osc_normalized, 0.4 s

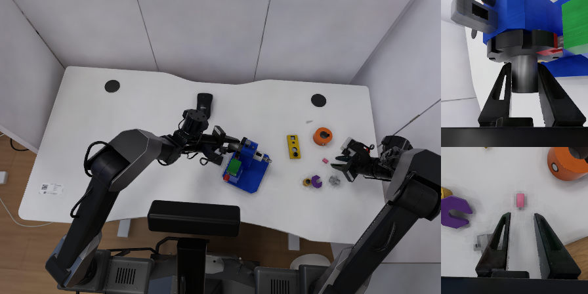R 389 -406 42, 35 50 -79, 81 -58 -1, 26. L 395 -59 93, 22 -85 -49, -65 24 -72, 26. Camera 40 -35 947, 37 2 -93, 9 -100 1

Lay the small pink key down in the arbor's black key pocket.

[0.017, 0.017, -0.041, -0.007, 0.013, -0.007, 0.45, 0.000, 0.000, 0.000, 0.000, 0.000, 0.000, 0.70]
